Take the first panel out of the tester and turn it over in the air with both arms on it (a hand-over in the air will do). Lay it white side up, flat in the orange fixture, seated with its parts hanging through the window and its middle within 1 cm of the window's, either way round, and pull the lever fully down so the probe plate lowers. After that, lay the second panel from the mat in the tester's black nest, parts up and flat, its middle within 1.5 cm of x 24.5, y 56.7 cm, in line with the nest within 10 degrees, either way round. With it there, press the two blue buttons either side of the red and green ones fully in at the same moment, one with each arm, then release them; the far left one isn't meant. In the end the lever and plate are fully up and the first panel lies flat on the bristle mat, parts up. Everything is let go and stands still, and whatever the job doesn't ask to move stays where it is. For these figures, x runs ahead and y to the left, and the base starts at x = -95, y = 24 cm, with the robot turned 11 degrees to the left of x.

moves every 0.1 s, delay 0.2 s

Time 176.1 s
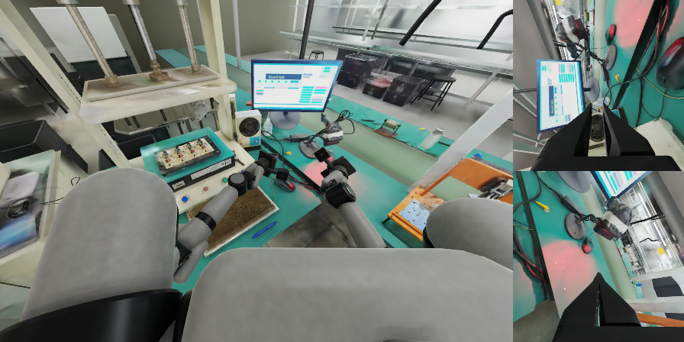C546 R583613375534532588565424502000e580603251 L523616388559522578484597484017e451594276

B494494481
B494494481
B494494481
B494494480
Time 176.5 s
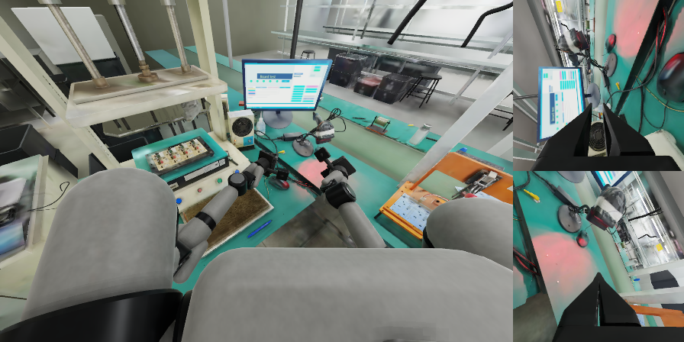C546 R580617373534532588565424502000e578607249 L521620387559522578484597484017e449598274

B494494480
B494494481
B494494481
B494494481
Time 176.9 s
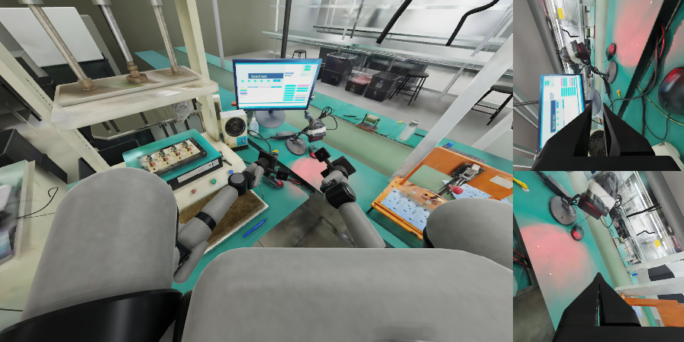C546 R582615373535532588565424502000e580605249 L522618387559522577484597484017e451596274

B494494481
B494494481
B494494481
B494494481
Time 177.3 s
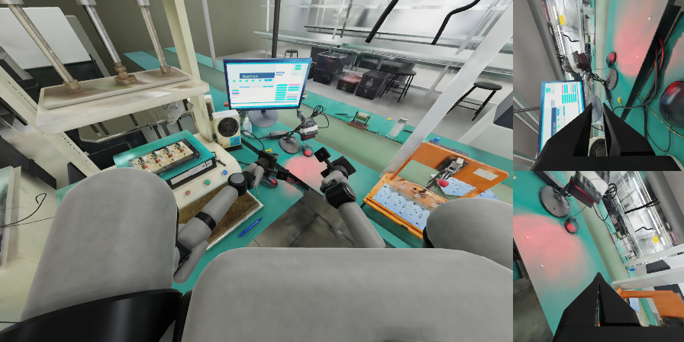C546 R584616373534532588565424502000e581606249 L524619386559522578484597484017e452597274

B494494481
B494494481
B494494481
B494494481
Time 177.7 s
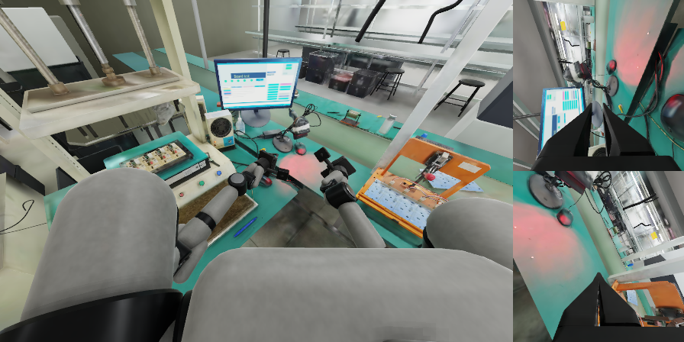C546 R584616372535532588565424502000e582606248 L525619386559522577484597484017e453597274

B494493481
B494493481
B494493481
B494494481
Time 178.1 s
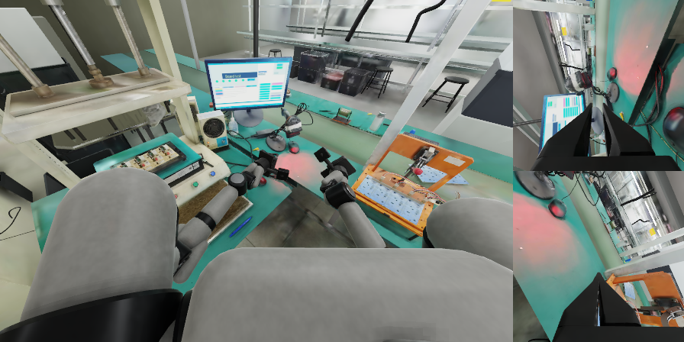C547 R583617376533532589565424503000e583607252 L523620389558522578485597484017e453598275

B494494481
B494494481
B494494481
B495494480
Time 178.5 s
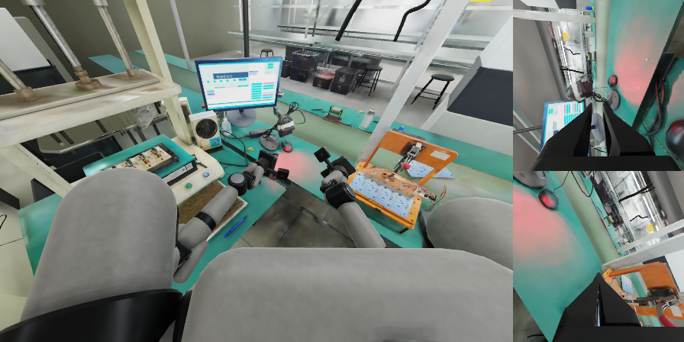C546 R584616375534532588565424503000e582605251 L524618388559522578484597484017e453596275

B495494480
B495494480
B494494481
B494494481
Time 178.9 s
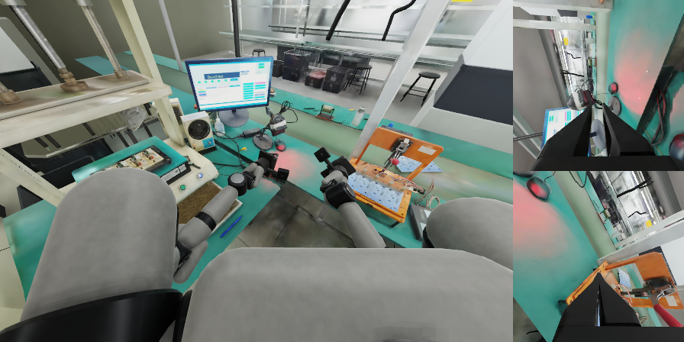C545 R583615375535532588565424502000e580605251 L524617389560522577484597484017e451596277

B494494481
B494494481
B494494481
B494493481
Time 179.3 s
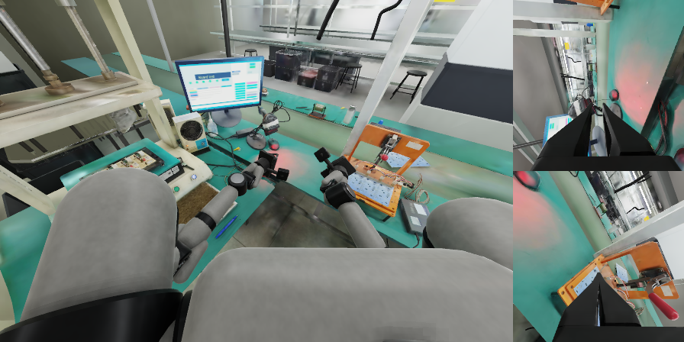C546 R583614372534532588565424502000e581604248 L523617385559522578484597484017e452595273

B494493481
B495493481
B495494481
B495494481
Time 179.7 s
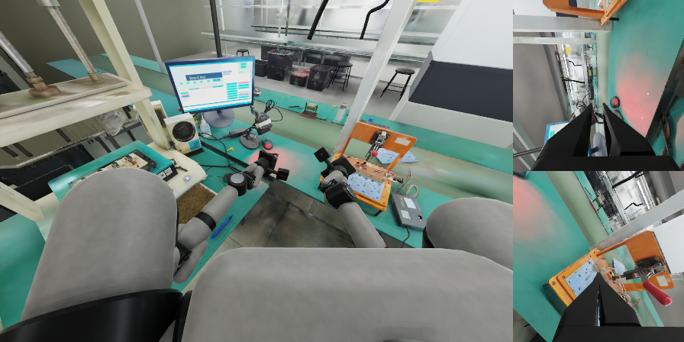C546 R582617374534532588565424503000e580607250 L522620388559522578484597484017e451598275

B494494481
B494494481
B494494481
B494494481
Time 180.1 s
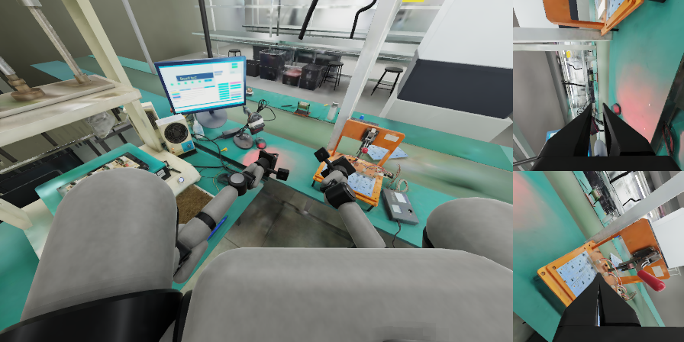C545 R582615375534532588565424503000e581604251 L523617388559522578484597484017e452595275

B495494481
B495494481
B495494480
B494493480
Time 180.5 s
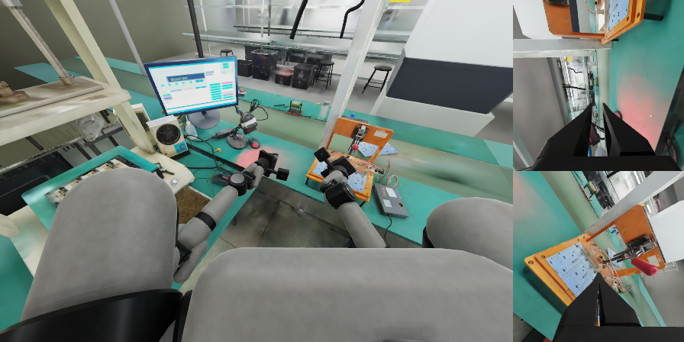C546 R586616379535532588565424502000e583606255 L526618393560522577484597484017e454596280

B496495486
B497496492
hold
hold
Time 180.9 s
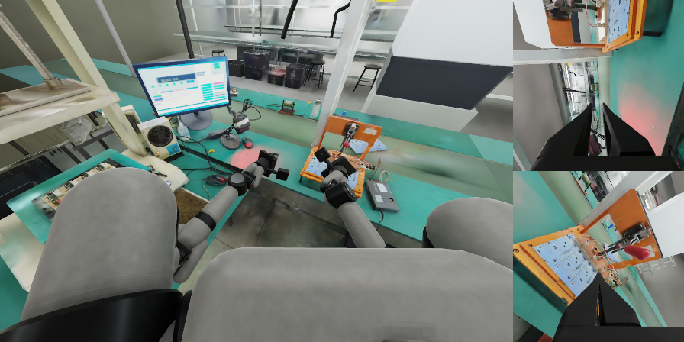C546 R584617377535532588565424502000e582607253 L524619391559522577484597484017e453597278

hold
hold
R502497504499499497500
R504496507499498493500
R508492513498497487500
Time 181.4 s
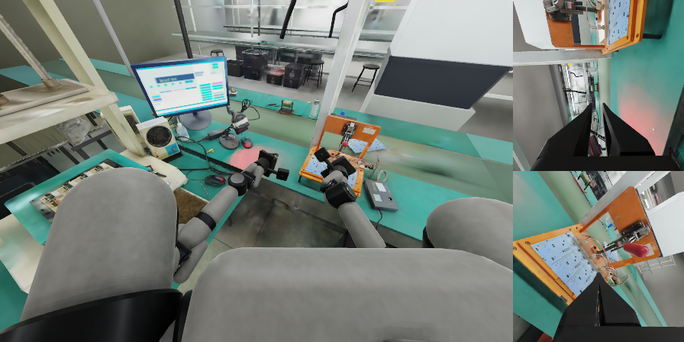C546 R583617376534532588565424503000e581606253 L523620389559522578484597484017e451598277

R509490517497495484500
R511487520496495482500
R513486520497495480500
R510485517496494480500
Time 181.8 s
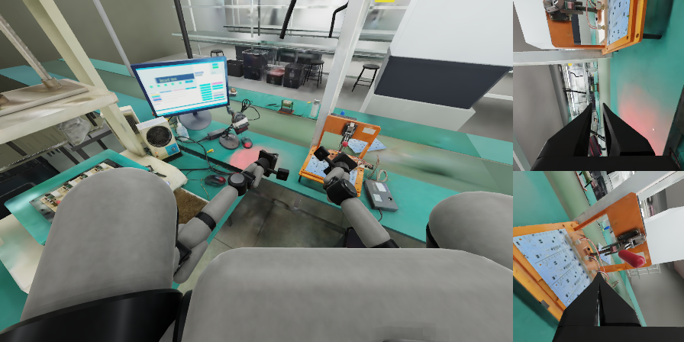C546 R586615381536528589550414507000e587602257 L523620389559522578484597484017e451598277

R509485513495494481500
R503479505494495483500
R500476498493496484500
R497469495494497490500
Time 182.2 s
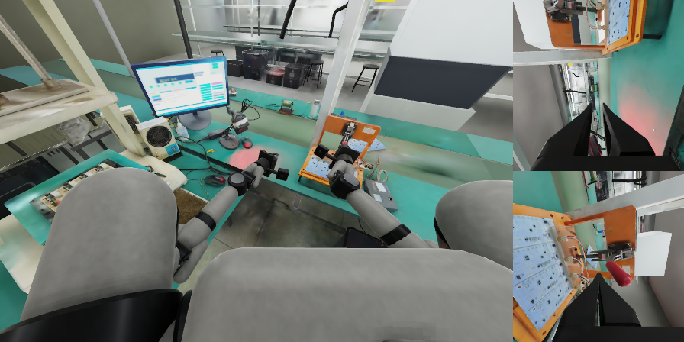C546 R590609386536524590525404516000e596594263 L523620389559522578484597484017e451598277

R498461496496498495500
R501457500497499499500
R502453505498499499500
R503463506
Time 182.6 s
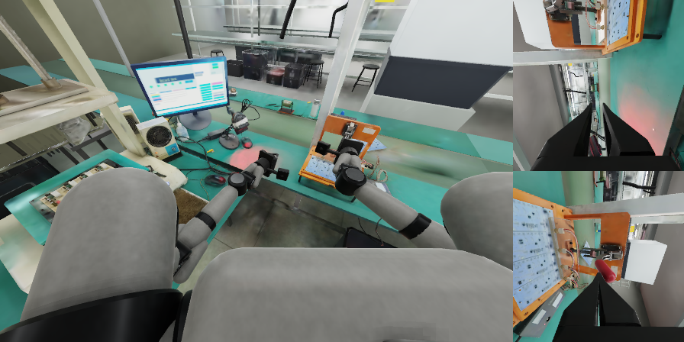C546 R589601384536531588514405527000e605584266 L523620389559522578484597484017e451598277

R505463510501500500500
R507466512498500501500
R507468511
R509464516501501500500
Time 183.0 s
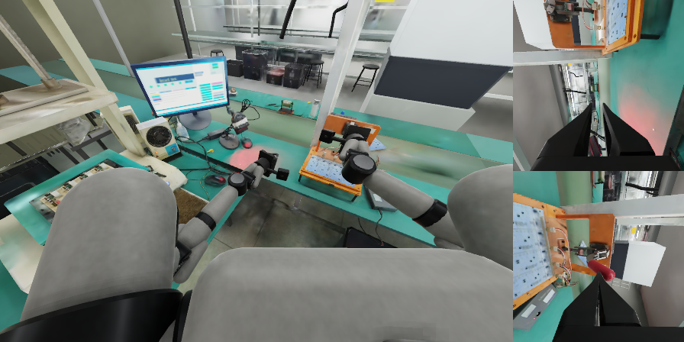C546 R590590386535534587514406531000e609576269 L523620389559522578484597484017e451598277

R511470519498500501500
R510477516
R512479519499500501500
R513484524497500502500
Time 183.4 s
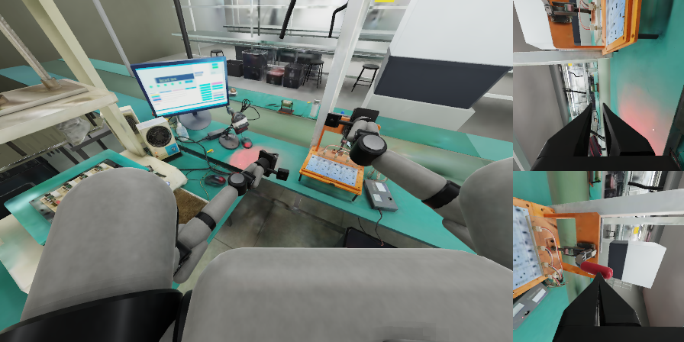C546 R593578392535535587514406532000e610569274 L523620389559522578484597484017e451598277

R513495518495501503500
R512498520495501503500
R513499527495500503500
R511503521495500503500
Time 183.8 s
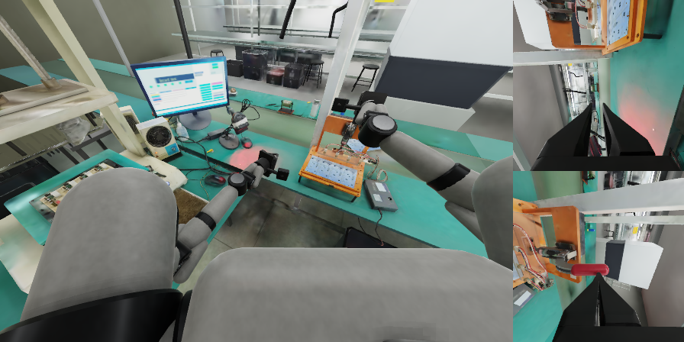C546 R598570399535536587514407533000e610565278 L523620389559522578484597484017e451598277

R510506520496500503500
R512507527495500503500
R509508522495500503500
R506510519496500503500 L502499500
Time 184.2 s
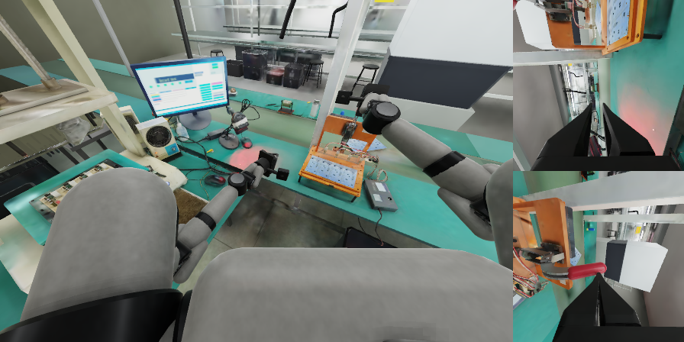C546 R604568407535539585515408536000e607563283 L523620389559522578484597484017e451598277

R507514523496499503500 L503500499
R505515521497499503500 L512503496
R502513515498500503500 L522506492
R499511512 L530508489
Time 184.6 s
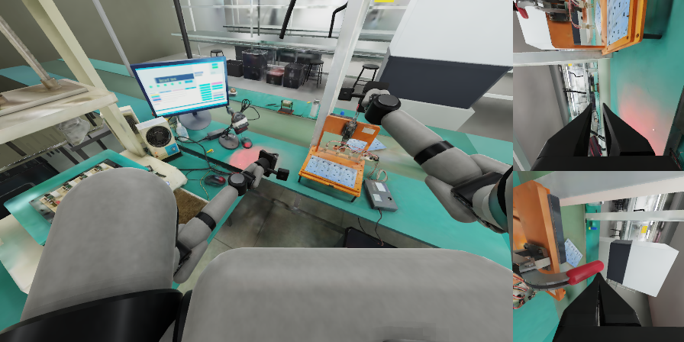C546 R610571417535544583517410541000e602561290 L523620389559522578484597485017e452598277

R499511512 L532511488
R498511511498498501500 L533512487
R497510510 L533511487
R494504505 L533509488
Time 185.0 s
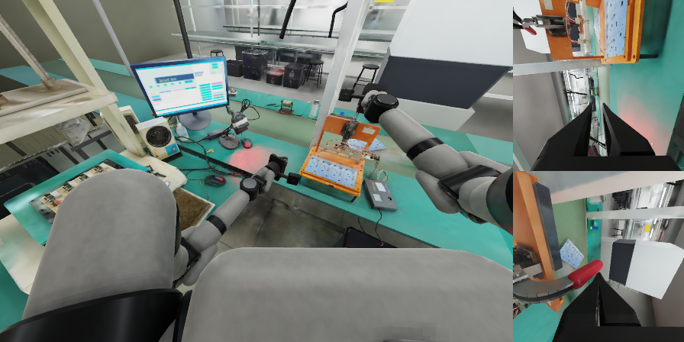C546 R613575422535546582519411542000e598561294 L535623385560522577483597485017e457600277

R491501500500500502500 L533510488498499500500
R486492488500502505500 L532509489
R482484478500503507500 L530509489
R485487481500502506500 L520507493
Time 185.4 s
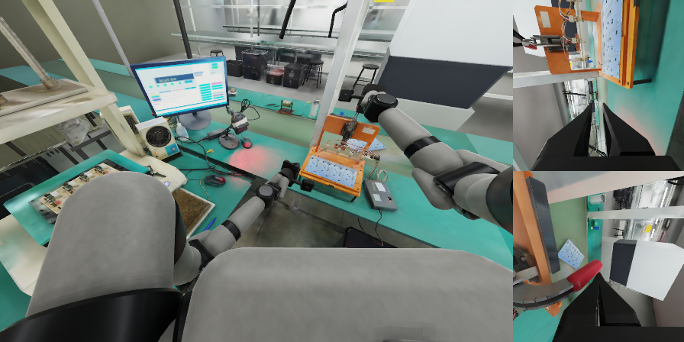C546 R613575422534547581521412542000e597561295 L548626380560522577483597485017e464602276

R497497475501506508500 L523508491
R498507466500509513500 L527508490
R496513462501509516500e513513480 L535509486
R499513463502510517500 L535509486499500499500
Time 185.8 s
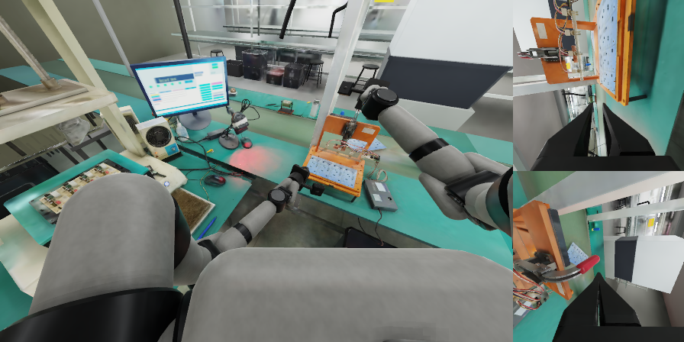C546 R607570413534549580533414538000e601563290 L557630377559524577482597484017e471602276

R502510478501507509500 L520505493
R500512478501506509500 L520504493
R499512471502509513500 L524506492
R498509477501506510500 L521505492
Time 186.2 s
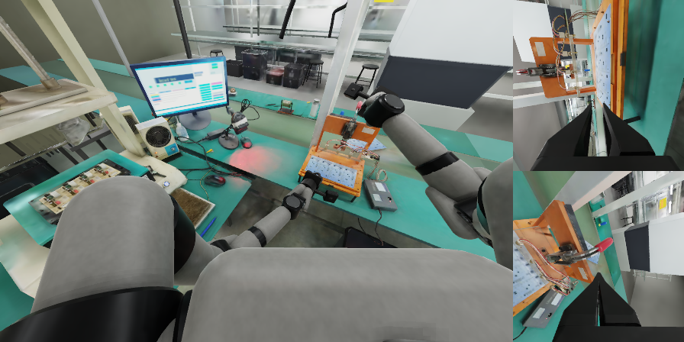C546 R607573401534553578553421531000e604568284 L568633373559524577482597483017e479602276

R499517480501506511500 L515502493
R500520475502509514500 L510502497499499500500
R501529474502511516500 L507502498
R497537479502509517500 L504500498
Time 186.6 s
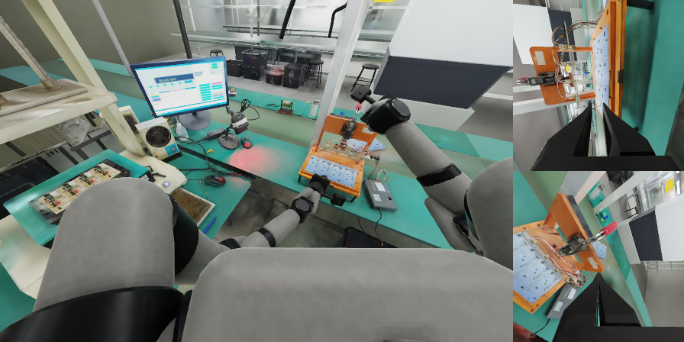C546 R609576392535556576567429522000e604575279 L575635370560524577482597483017e484602277

R499528486501506512500
R498527486501506511500
R499528485502508514500
R500523487502507511500
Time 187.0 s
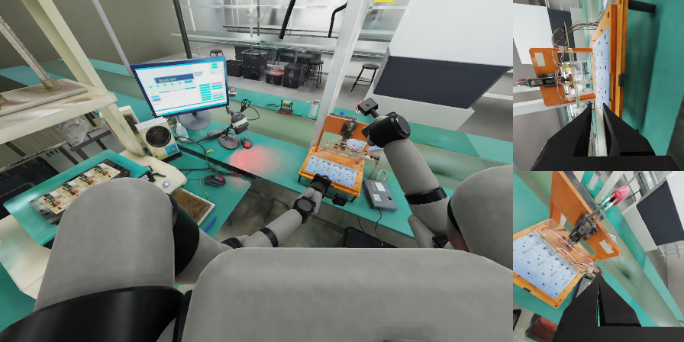C546 R610588384533560573580442512000e598587274 L576635370560524577483597483017e485602277

R498530486501507512500
R500529484503508514500
R500523487502507512500
R497529488501506512514
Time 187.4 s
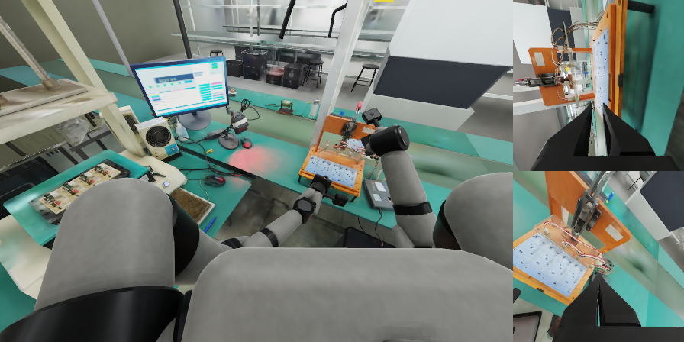C546 R610596379531562572588452503000e591595271 L576635370559524577483597482017e485602277

R498530488503508514506
R499523490503507511505e467516495
R493529493502507512506e463513498
R493531496503509514511
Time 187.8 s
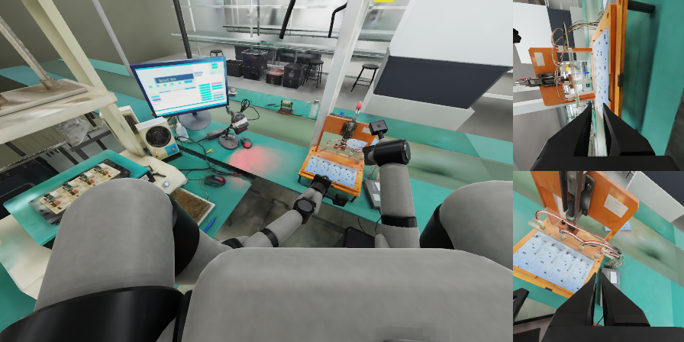C546 R612607373529565570595470489005e578603268 L576635370559524577483597482017e485602277

R495524497502507511507
R494530496501507512513
R494529498502508513512
R493526498502507512507
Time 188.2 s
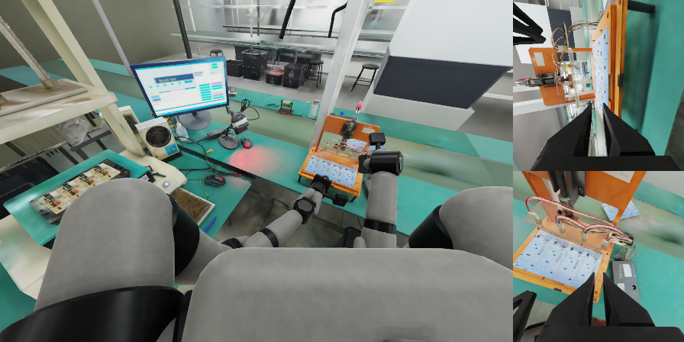C546 R611617371526567570597484479015e565607268 L576635370559524577483597482017e485602277

R492523498502505510513
R496518498502505508512
R496519498501505508507
R495516499501504507500
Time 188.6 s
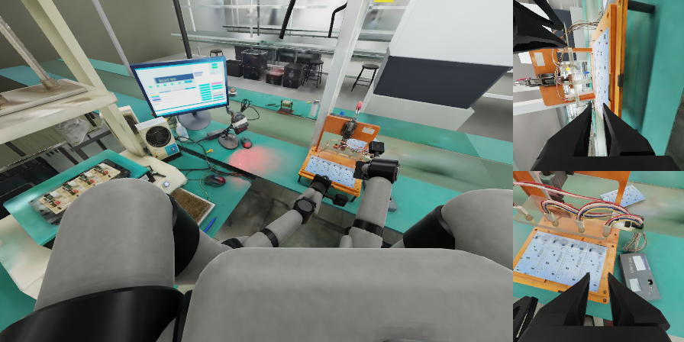C546 R610626370523568569596498470032e556608269 L576635370559524577483597482017e485602277

R496512499501503505500
R497508500501502504500
R497508500501502504505
R497508500501502504505
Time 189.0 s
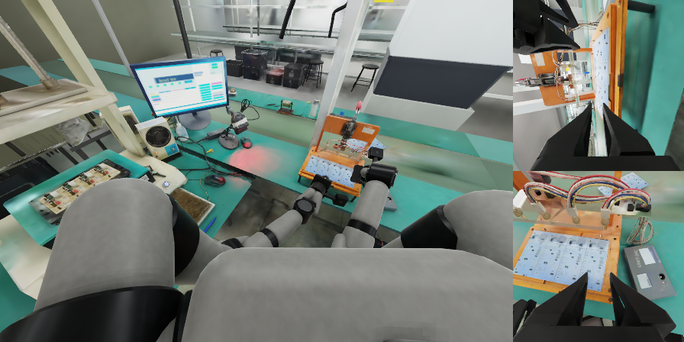C546 R609631370521569569594505466035e551608270 L576635370559524577483597482017e485602277

R497508500501502504500
R497509499500503504500
R498507499500502503500
R497503501
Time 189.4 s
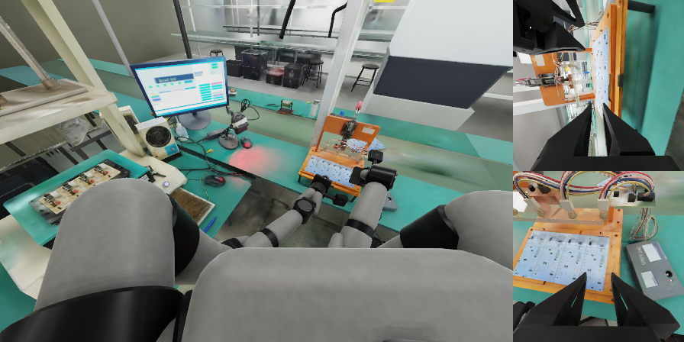C546 R609634369520569569593509463039e549607271 L576635370559524577483597482017e485602277

R498500501
R498500501
R498500501
R498500501
R498500501
R498500501
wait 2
